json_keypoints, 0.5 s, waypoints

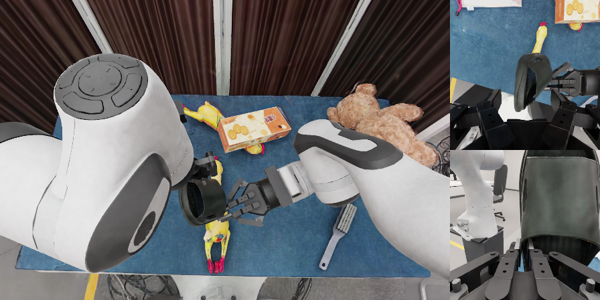R 341 -1 192, -42 88 -20, 90 44 6, 8. L 361 75 382, 2 -5 -100, 34 -94 6, 66. Camera 232 -6 890, 37 1 -93, 5 -100 0
{"right": {"points": [391.8, -107.5, 216.2, 328.5, -7.7, 191.2, 353.8, 4.8, 193.0]}, "left": {"points": [358.7, 81.6, 501.5, 375.8, 35.0, 384.2, 346.9, 115.7, 379.3]}}

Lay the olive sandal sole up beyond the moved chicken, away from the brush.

{"right": {"points": [392.0, -98.4, 201.9, 332.8, 6.3, 195.5, 351.2, 14.8, 195.8]}, "left": {"points": [357.1, 85.7, 513.5, 376.4, 38.8, 396.6, 343.8, 118.0, 390.9]}}
